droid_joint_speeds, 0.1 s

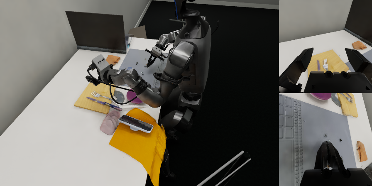R joints -8 -56 24 -21 -3 0 43, 211 -97 51, 27 66 -70, 91 6 41, 0. L joints -26 29 23 -25 -19 63 -23, 361 199 165, 91 -28 -31, -28 -96 6, 82. Camera -84 724 670, 28 -66 -69, -92 -39 0

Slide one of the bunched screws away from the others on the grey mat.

[0.16, -0.06, -0.23, -0.19, 0.36, 0.60, 0.00, 1.00, 0.00, 0.00, 0.00, 0.00, 0.00, 0.00, 0.00, 0.00]
